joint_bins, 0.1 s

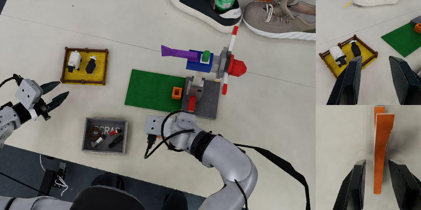R joints -89 -39 92 -2 46 56 40, 268 -56 20, -2 10 -100, 100 5 -2, 27. L joints 33 90 12 -5 -79 -8 -31, 290 260 140, 81 -47 -35, -50 -87 1, 34. Camera 79 -60 947, 28 8 -96, 27 -96 0

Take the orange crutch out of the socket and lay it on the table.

125 126 127 126 129 130 130 87 128 128 128 128 128 128 128 105
